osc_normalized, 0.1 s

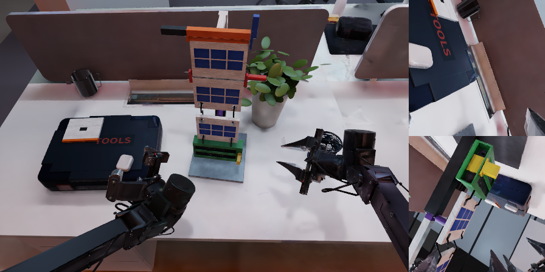R 406 -176 218, 49 76 -43, -84 29 -45, 38. L 355 191 231, 83 49 -27, 44 -29 85, 87. Camera 4 -4 815, 61 6 -79, 5 -100 -3

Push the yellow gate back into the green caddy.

[0.000, 0.000, 0.000, 0.000, 0.000, 0.000, 0.12, 0.000, 0.000, 0.000, 0.003, 0.004, 0.006, -1.00]
